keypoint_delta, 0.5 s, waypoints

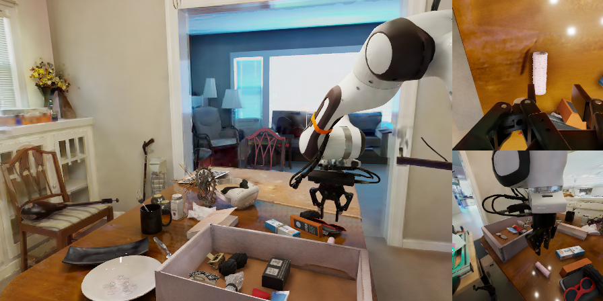R 348 419 970, 0 100 -1, -88 0 47, 44. Camera 539, 0 19 98, 100 1 0

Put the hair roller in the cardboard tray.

R510506507499500503507501500
